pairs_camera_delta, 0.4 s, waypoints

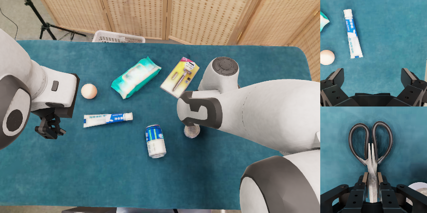R 169 8 877, -1 36 93, 2 93 -36, 12. L -255 24 580, 0 35 94, -6 93 -35, 85. Camera 854, 1 -36 -93

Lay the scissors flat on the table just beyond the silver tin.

R: position x=-2 y=+3 z=+12 rotation rx=+0.1 ry=-0.2 rz=+0.2 grip=-12
